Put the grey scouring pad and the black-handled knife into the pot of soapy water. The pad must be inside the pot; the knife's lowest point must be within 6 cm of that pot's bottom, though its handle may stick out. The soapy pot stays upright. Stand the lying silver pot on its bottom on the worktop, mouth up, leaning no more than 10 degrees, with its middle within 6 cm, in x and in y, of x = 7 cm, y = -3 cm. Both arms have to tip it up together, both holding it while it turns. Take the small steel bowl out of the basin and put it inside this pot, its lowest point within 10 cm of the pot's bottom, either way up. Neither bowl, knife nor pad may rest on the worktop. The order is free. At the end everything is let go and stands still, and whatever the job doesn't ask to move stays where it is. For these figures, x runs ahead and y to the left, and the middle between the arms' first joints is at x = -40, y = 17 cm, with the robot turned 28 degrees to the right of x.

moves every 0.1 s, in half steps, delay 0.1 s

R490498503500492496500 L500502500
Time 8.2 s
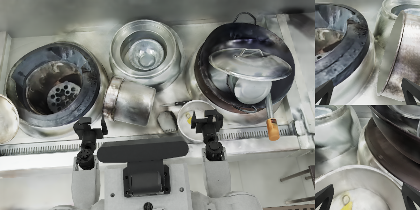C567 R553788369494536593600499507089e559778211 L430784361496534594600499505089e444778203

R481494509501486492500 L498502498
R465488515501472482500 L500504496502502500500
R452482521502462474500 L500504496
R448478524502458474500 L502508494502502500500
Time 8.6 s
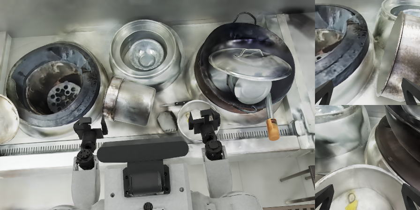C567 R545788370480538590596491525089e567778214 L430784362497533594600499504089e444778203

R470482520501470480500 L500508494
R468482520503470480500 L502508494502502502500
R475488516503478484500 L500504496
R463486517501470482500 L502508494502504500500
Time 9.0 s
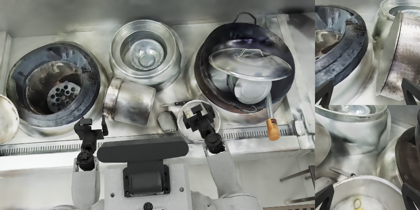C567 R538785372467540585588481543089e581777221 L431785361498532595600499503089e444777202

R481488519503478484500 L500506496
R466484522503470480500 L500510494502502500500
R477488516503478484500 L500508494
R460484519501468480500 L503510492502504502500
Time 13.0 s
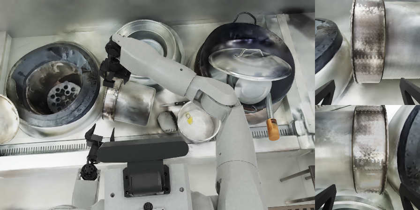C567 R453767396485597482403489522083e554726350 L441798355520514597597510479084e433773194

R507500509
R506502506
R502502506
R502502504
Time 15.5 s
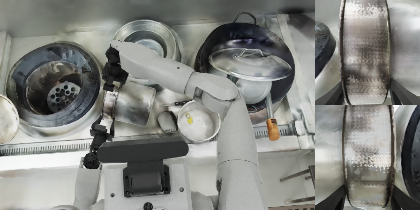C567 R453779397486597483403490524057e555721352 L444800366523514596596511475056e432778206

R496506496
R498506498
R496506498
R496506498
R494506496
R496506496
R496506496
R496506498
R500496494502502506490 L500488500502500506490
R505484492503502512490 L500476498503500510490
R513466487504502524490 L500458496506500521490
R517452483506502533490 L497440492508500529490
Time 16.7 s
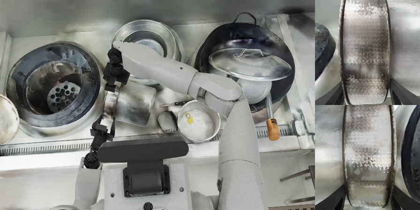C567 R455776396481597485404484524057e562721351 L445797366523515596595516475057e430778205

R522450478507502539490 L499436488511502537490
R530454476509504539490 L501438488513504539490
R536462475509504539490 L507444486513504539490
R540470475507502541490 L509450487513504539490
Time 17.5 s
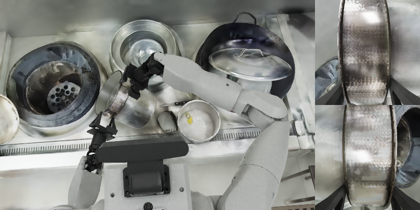C567 R467765389435576499426436521057e597728337 L446781362519512598573564478057e418774202

R540502471509502539490 L517476483513504537490
R540506471509502539490 L519478483513504539490
R538512473507502539490 L521482484513502539490
R536516473509502539490 L521486484513502537490
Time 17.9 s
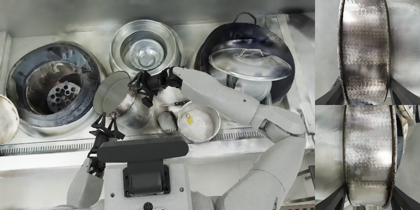C567 R475766384415552506449415515057e613735322 L450777359517508598550585484057e412771201

R536522473509502539490 L521492484513504537490
R534526472509502539490 L521496484513504537490
R532532474511500539490 L521502484513504537490
R528534478509500537490e510542441 L521506486513504535490
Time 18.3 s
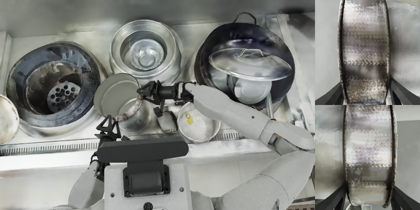C567 R482771381405530511471405509057e620740311 L454778356517506598528595489057e407769201

R515522483506500523490e501532460 L513502493510502523490
R509520489505500516490 L508504497509502515490
R505518490505500516490 L506506496507502513490
R504516494503500516490 L506506496507500515490
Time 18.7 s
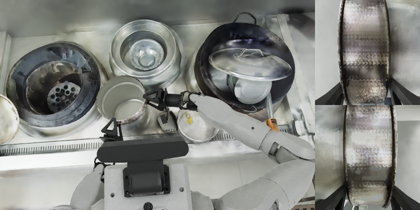C567 R486778378402512513488401503057e621745303 L457781354519503598511599495057e405769201

R502514494503500512490 L504506498505500510490
R498506496502500506490 L502504498504500506490
R496504496502500506490 L500500500504500504490
R496506496502498506490 L502502498504500504490
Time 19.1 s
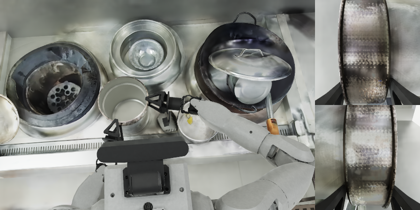C567 R488780377401506514494400502057e620748301 L458782354519502598505600497057e404769202

R498508498501500508490 L502504498506500506490
R498506498502500506490 L502504498504500506490
R498504498502500506490 L500502498
R496504498 L500504498502500504490
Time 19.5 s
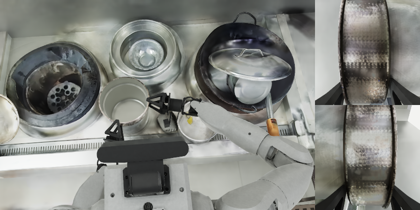C567 R489782377401502514498400500057e620749300 L459783354519501598501600499057e404769202

R494500500500500504528 L500502498502500502528
R494498500500498502528 L500500500502500500528
R494496500500498502525 L498500500502500500525
R496496502500500500506 L498500498500500500507
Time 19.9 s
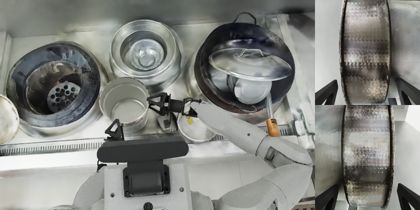C567 R489783377401500514500400500080e619750299 L459783354519500598500600500080e404769202

R496496502
R496496504
R498496504
R498498502
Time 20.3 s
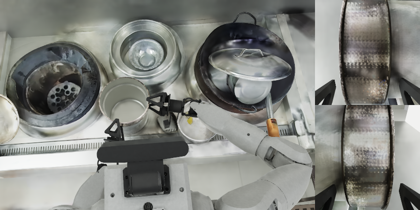C567 R488783377401500513500400500083e619750299 L459783354519500598500600500083e403768202

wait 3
R506498500 L497498488
R512498499 L494496477
R524500498500500498500 L491478465490506505500
R535500495500498494500 L483460465481512511500
R546506497499494486500 L479428480475518516500
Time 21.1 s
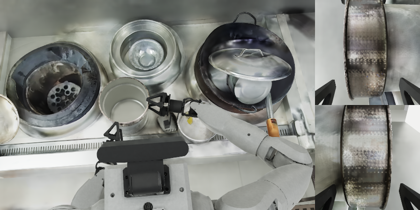C567 R490782375401501512499400501083e621748299 L457780348522509597497600492083e397764200

R536506503499496488500 L488442493481516513500
R536500507499496486500 L492428501481518513500
R524498506499498490500 L492452501481514511500
R526498504497492480500 L497444518481518513500
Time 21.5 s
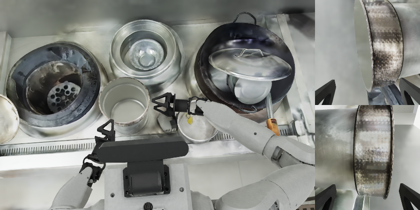C567 R495784375401510509491400502083e624745299 L455771347530526592488597477083e384757203

R522502506499494484500 L498462522487514511500
R527498508500492478500 L496454532487514511500
R520500505499496484500 L498462524487514509500
R523500512498492476500 L501474536489514509488
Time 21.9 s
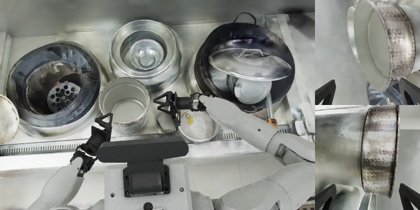C567 R499785375403525503476403503083e626740301 L454764350538542582478591464083e375755215

R519502509497494482500e510468521 L502484550491512509488
R511496509503498492500e509472517 L503492538494508506493
R519496515501496482500 L501492542496508506500
R519502511499496482500 L505498544492510505500
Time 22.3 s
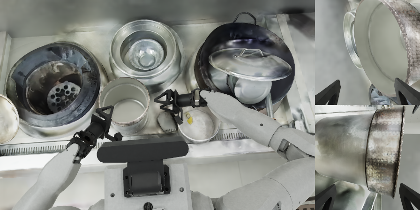C567 R500786376406534499466406504083e627737304 L455762357541547578471588462070e372756227

R511494509500498494500 L501494538494508506500
R515502515499496484500 L499488546496506506491
R515510509497496482500 L507500547492510505491
R507494511501498492500e505474518 L505500540494508504494
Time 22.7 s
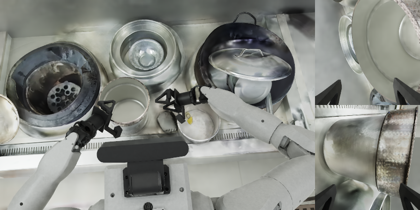C567 R503788376411545495455411504083e627734307 L456763363544554571465584458064e372758237

R511502515499496484500e500468528 L500492548496508504500
R515506515501496482500 L508498553492512505500
R516504527502494476500 L507500563489512507491
R511502519499498482500 L507490571491512507491
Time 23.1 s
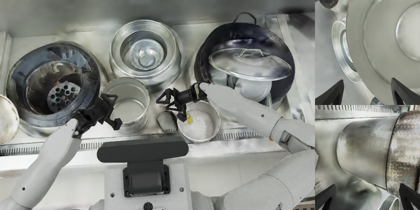C567 R505790377417555492445417503083e627730311 L456765372547561564459579454060e373759249

R509510519498494476500 L507492571490512505495
R507506513499496484500 L509494569489514507500
R511516515498492474505e483470541 L509494571489514507490
R509506515499496482505e489470533 L511492569492514505490
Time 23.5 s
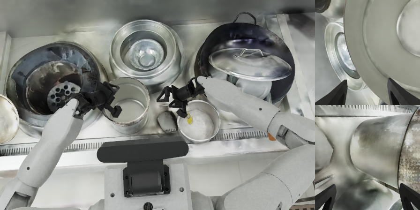C567 R506793379427567487432427503085e624727317 L458766385549570551449571452048e377759268

R514508527500494472500e479466545 L511492571490512505494
R506496525501496482500 L509494563489512507500
R506502527500494476500 L513494569489514507491
R507504515499496484500 L511494563492512505491
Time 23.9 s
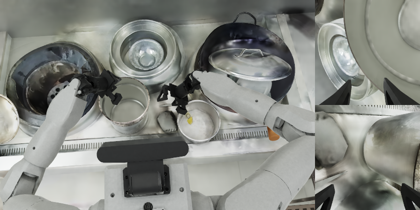C567 R509795382439577484421438501087e621723323 L459768395549576541442564451040e381758282

R509518515498492474500 L511496571490512505495
R507508513499496484500 L512496559490512505500
R505514512498492476500 L515508573487514507495
R503522508494488467500 L518516588485516507495
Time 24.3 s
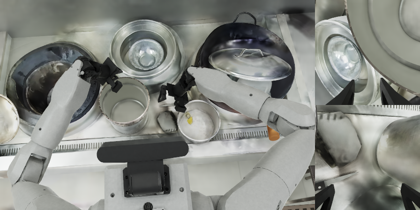C567 R511799383454586479412453499087e615721330 L460770408549583528433556451032e389754299

R500534502491484459500 L517534592487510507500
R482534493489482465500 L520540584492506503500
R481538485489480465500 L519550574492506503500
R481542481489480465500e420534530 L517562569490504503500
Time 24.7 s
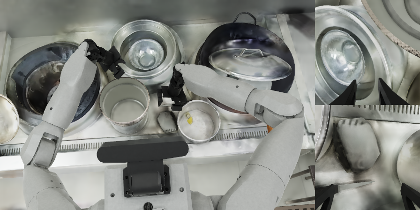C567 R511808381483593468403479490087e603721338 L461779424547587518428549451028e401750313

R485538483488482467500e427546517 L519556566492504503500
R482542475488486475500 L519546564494504504500
R492540473489490481500 L516528549e540464549
R493524485493494487500 L515516535498502500500e525468538
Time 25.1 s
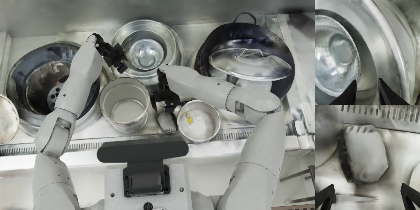C567 R509814378505592461402497480087e592726342 L463791434545589512426544450028e410747322

R496508500498498494500e484518497 L508500521
R504502506e496516494 L497494514
R504502502 L500494504
R510508497 L502496502
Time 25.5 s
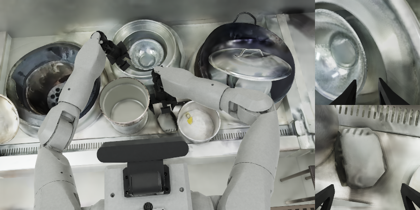C567 R507815377509591460402500478087e587728342 L465793437545589511425544450028e413744326

R510506499
R508502503
R506500502 L504498500
L502498500
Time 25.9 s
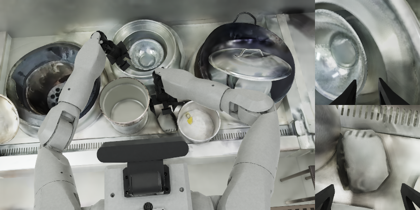C567 R509816377510591460402501479087e588728342 L465792437545589511425544450028e413744326

hold
hold
L510510503
L518520503
L522530502
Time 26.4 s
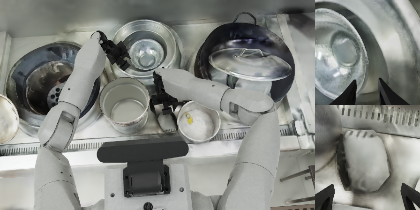C567 R509816377510591460402501479087e588728342 L465793437545588512426545450028e414744326

L528530500
L526528500e509494509
L518524499e501490508
L508514503
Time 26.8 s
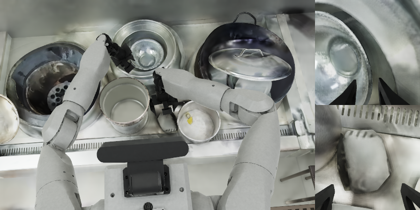C567 R509816377510591460402501479087e588728342 L471800437545589510425544451028e417744327

L502502506
L502506504
L504514502
L504518500
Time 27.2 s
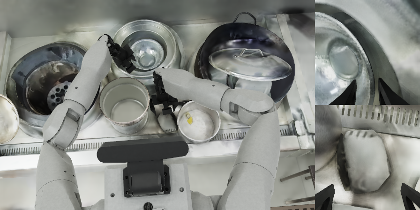C567 R509816377510591460402501479087e588728342 L471800438545588512425545451028e417743328

L510516501e500490506
L510510499e495488508
L500500502500500502472
L494498504500498502472
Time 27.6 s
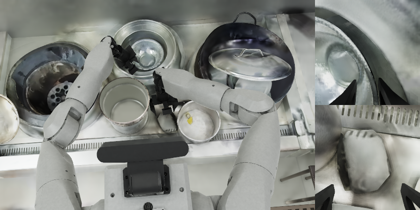C567 R509816377510591460402501479087e588728342 L474802438546588511425545451015e418742329

L494502502500498502485
L496502500500500500494
L496500500500500500494
L498500500500500500494
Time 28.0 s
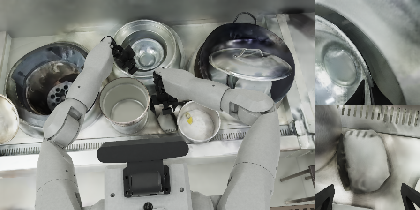C567 R509816377510591460402501479087e588728342 L473803438544589511425544450007e418742329

hold
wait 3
L498490504
L496482506
L493454510
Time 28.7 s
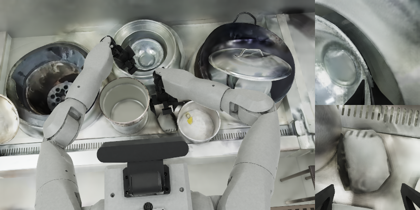C567 R509816377510591460402501479087e588728342 L472803438544589511425543450007e417741329

L493430514
L494408502502498498494
L493400487502496498494
L491410453502492498494e420496470
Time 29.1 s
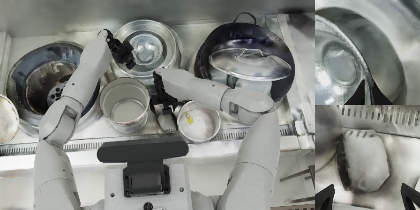C567 R509816377510591460402501479087e588728342 L472787437545589511426544450007e411739328

L485424427502490500494e407504453
L477432406500486498494
L474444396500484498494
L476446396500478494494
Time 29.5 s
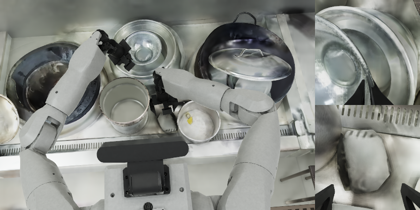C567 R509816377510591460402501479087e588728342 L470771422545588516432546442007e395740318

L476446396501476492494
L479458408501480492494
L480474420500484494494
L483480429500482494494
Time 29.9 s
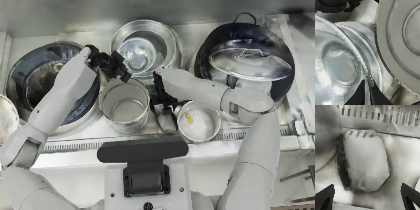C567 R509816377510591460402501479087e588728342 L466762404546585524444549433007e381742305

L489488455500490496494
L492500451500492498494
L486502443500488500494
L490500425498488500494
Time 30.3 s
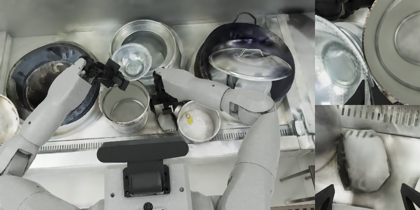C567 R509816377510591460402501479087e588728342 L465759393547584528452551429007e374743297

L484508449496492502494
L483508453498492500494
L484506443500490500494
L487508427498490500494e470502440
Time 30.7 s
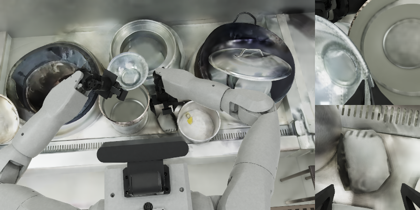C567 R509816377510591460402501479087e588728342 L463760382545584530456550425007e369742288

L486516445496494504494e479502456
L487514453496494502494
L487506455498492502494
L489502455500494500494
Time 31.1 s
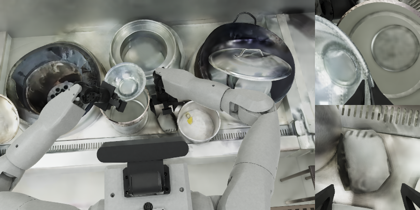C567 R509816377510591460402501479087e588728342 L460762371543585530460547421007e364742279

L489508463500494502494
L492506471
L496502480500498500494
L495500486
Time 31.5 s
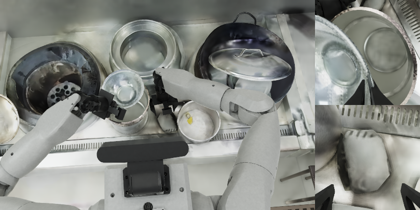C567 R509816377510591460402501479087e588728342 L459764364541586529462546420007e361740274

L493500489500496500494
L495502486
L497502486
L497500486500498500494
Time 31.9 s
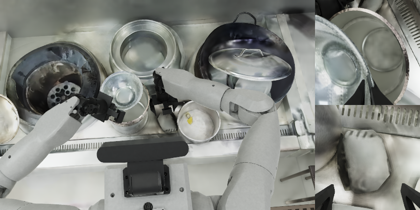C567 R509816377510591460402501479087e588728342 L458764362541586530463546419007e360739272

L497500490
L498498496
hold
hold
